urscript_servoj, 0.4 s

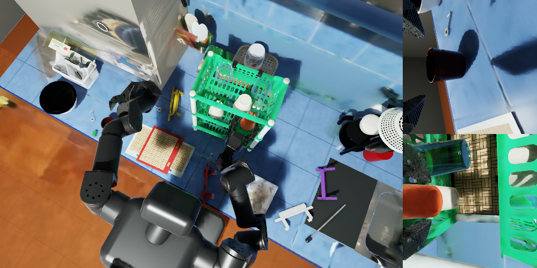R joints -19 -20 35 -121 -43 36 -59, 574 -95 293, 96 -8 -25, -8 -100 0, 65. L joints -77 27 -143 -39 30 70 -83, 315 545 90, -66 37 -65, -49 -87 0, 92. Camera 124 -81 1435, 24 12 -96, 46 -89 0
servoj([-0.3343, -0.3437, 0.6069, -2.1187, -0.7502, 0.6367, -1.0346]) # right
rq_move(79) # right
servoj([-1.3488, 0.4718, -2.5045, -0.6755, 0.5292, 1.2197, -1.4478]) # left
rq_move(7) # left

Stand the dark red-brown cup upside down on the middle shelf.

servoj([-0.2740, -0.3648, 0.6134, -2.2406, -0.7640, 0.6746, -1.1038]) # right
rq_move(77) # right
